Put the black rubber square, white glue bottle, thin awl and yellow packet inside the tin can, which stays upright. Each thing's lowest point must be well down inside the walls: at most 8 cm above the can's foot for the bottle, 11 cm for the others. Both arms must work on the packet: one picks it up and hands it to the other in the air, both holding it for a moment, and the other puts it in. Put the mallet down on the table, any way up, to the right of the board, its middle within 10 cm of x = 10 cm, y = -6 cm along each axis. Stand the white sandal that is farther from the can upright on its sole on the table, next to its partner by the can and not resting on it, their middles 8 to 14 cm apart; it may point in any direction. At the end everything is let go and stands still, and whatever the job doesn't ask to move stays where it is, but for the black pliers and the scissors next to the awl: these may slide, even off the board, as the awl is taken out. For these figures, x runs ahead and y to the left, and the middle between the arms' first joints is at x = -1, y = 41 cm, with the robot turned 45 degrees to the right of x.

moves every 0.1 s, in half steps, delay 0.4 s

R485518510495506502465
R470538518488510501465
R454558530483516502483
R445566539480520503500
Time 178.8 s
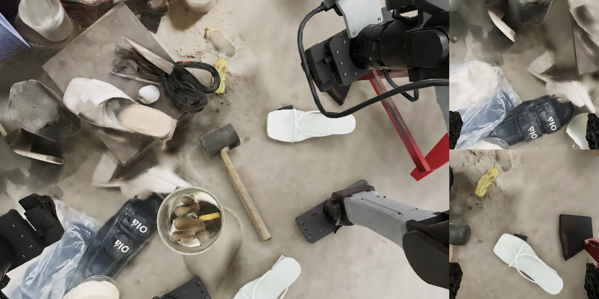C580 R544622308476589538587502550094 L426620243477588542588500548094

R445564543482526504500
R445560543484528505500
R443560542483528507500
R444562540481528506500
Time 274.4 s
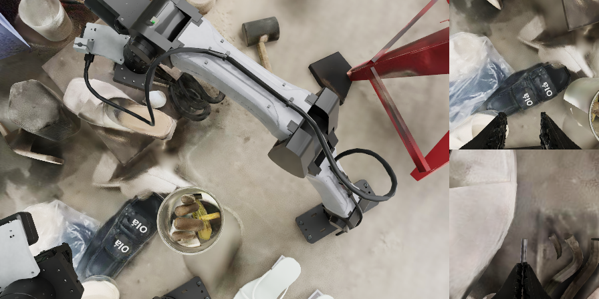C580 R453650310451587505516504599004 L439624229483590539592500539028

R558412461513492534497
R556418455511492535497
R546422448511492535497
R537422440511492538497
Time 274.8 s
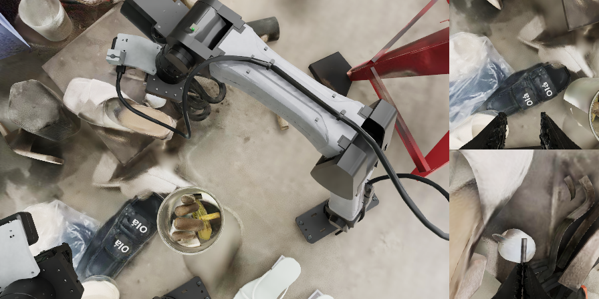C580 R468647303453588503515505599004 L439624229483590539592500539028

R526424444511492535497
R510426435511492535497
R492428423510490537497
R487434418507490533497
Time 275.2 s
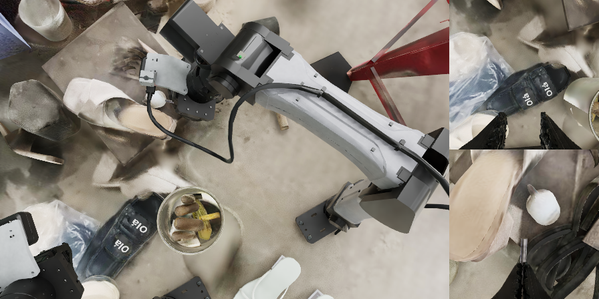C580 R479645294449586502511505599004 L439624229483590539592500539028

R481432422504494534497
R474430427504498534497
R469434422505500532497
R476436451506504531497
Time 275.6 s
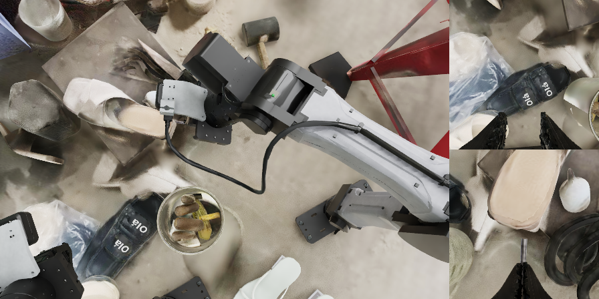C580 R483645282444583501506503600004 L439624229483590539592500539028

R476434455506506531497
R476434451506506531497
R471434432505502532497
R476432451504504531497
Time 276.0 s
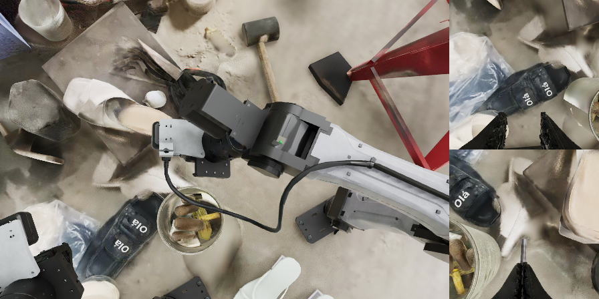C580 R481645267439579496498504600004 L439624229483590539592500539028

R477432458502508530497
R476432453501508532497
R471434432501504532497
R473448436500504534497
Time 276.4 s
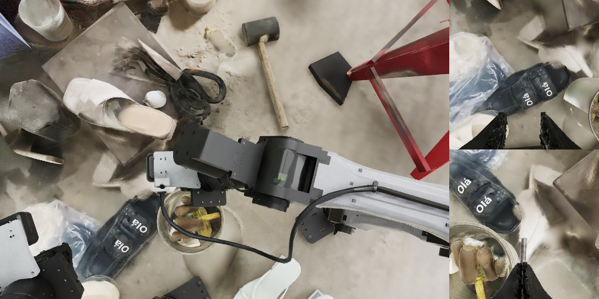C580 R478645256437578495494502600004 L439624229483590539592500539028

R475460450499508536497
R482480474499510536497
R483488493498510538497
R483486507497510539497
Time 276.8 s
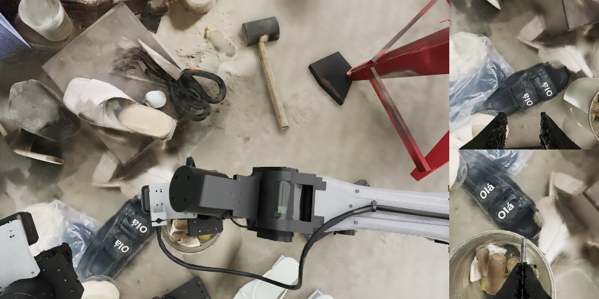C580 R476646244435576493491501600004 L439624229483590539592500539028

R476474510497510539497
R473460508495508538497
R469442506496506537497
R472440505494506536497
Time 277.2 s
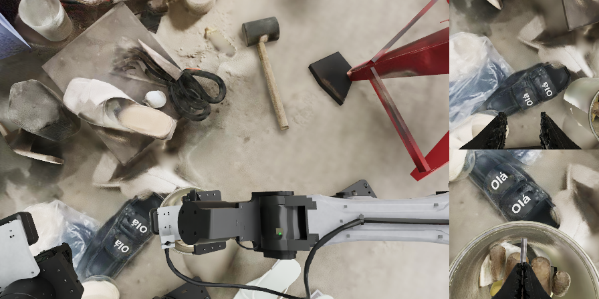C580 R478658238434575494491500600004 L439624229483590539592500539028

R472440505495506534497
R477446506496506532497
R477446506496504532497
R475442505495504531497
